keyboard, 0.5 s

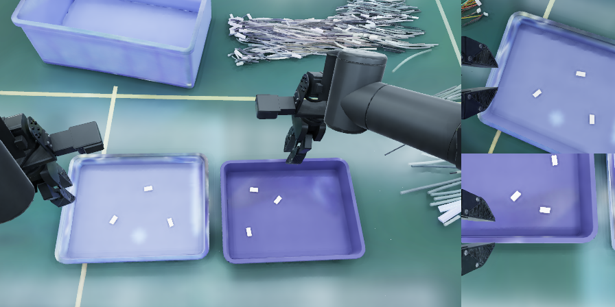R 181 775 362, -10 99 -14, -5 14 99, 30. L -311 703 230, 1 100 0, 37 0 -93, 29. Camera 872, 4 91 42, 100 -4 0

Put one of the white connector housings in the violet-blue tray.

R> d10 r1 s6 e5 l1 z6 L> d20 f18 w10 e2 x1
